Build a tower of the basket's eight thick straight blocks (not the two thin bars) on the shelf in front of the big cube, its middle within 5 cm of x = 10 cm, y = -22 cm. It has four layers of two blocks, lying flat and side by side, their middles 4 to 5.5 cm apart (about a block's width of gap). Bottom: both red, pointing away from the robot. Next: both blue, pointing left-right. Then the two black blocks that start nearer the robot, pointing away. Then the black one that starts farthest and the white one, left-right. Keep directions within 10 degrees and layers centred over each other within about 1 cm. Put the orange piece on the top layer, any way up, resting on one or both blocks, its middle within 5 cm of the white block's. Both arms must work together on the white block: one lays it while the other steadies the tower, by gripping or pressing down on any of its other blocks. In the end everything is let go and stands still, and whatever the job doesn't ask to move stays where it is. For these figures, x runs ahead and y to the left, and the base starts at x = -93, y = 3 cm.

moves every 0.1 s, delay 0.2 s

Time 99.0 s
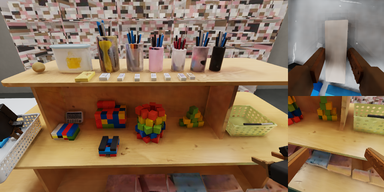C527 R592593328478547585597500525072e637631263 L348617374520595523540514410025e334529284 E500527

L500501500500500500492
L500500500500500500495
L499500500500500500495
L500490500500500500506
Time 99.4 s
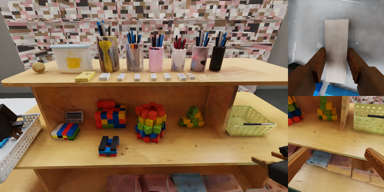C527 R592593328478547585597500525072e637631263 L348617375520595523540514410024e334528283 E500527

L500480500
L503464500
L506452500
L507461501
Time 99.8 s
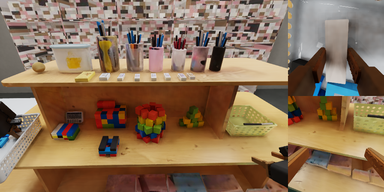C527 R592593328478547585597500525072e637631263 L348609374520596522540513409024e334526282 E500527

L508475500
L505488500
L502497500
hold
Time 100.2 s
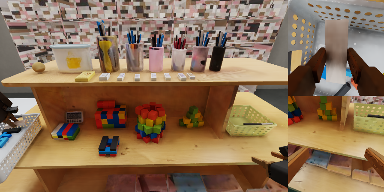C527 R592593328478547585597500525072e637631263 L351597374520595523540513409024e336521281 E500527

hold
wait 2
R490501500500499500460 L503500492500501500500
R481501501500498500460 L507499484
R462501502500496500460 L515496468500503500500
